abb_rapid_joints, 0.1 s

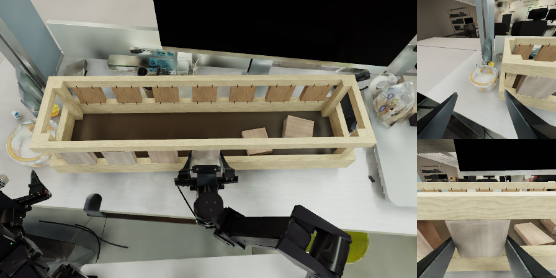R joints 59 107 42 59 57 4, 337 -14 141, 100 5 -8, 5 -100 0, 77. L joints 54 36 18 3 34 8, 238 461 186, 92 31 -25, 32 -95 -1, 86. Camera 0 -2 892, 46 -2 -89, 1 -100 3
T_ROB_R: MoveAbsJ [59.4,106.8,41.7,59.2,56.9,3.9], vmax, fine, tool0;
T_ROB_R: g_MoveTo 76.7;
T_ROB_L: MoveAbsJ [53.9,36.3,17.6,3.2,34.1,8.0], vmax, fine, tool0;
T_ROB_L: g_MoveTo 86.4;

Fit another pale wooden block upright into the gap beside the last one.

T_ROB_R: MoveAbsJ [59.3,107.1,41.2,60.6,56.1,3.5], vmax, fine, tool0;
T_ROB_R: g_MoveTo 35.3;
T_ROB_L: g_MoveTo 86.8;
